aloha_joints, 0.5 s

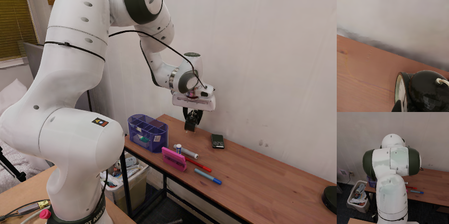R joints 21 29 -15 -117 12 156 26, 625 64 90, 18 5 -98, 28 -96 1, 50. Camera -136 -374 616, 69 54 -48, 62 -79 0
[0.372, 0.503, -0.267, -2.049, 0.218, 2.721, 0.449, 0.57]

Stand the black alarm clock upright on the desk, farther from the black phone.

[0.369, 0.557, -0.249, -2.012, 0.227, 2.742, 0.460, 0.45]
